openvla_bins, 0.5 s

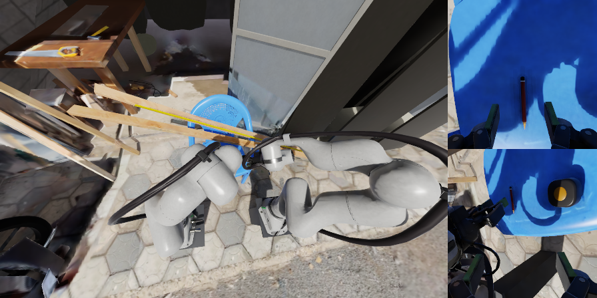R 138 98 920, -70 18 69, 68 46 57, 90. L -72 92 1055, -14 10 98, 98 14 13, 59. Camera 1009, 5 -48 -88

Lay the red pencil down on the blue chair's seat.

128 128 128 128 128 128 255 130 129 112 128 129 128 255
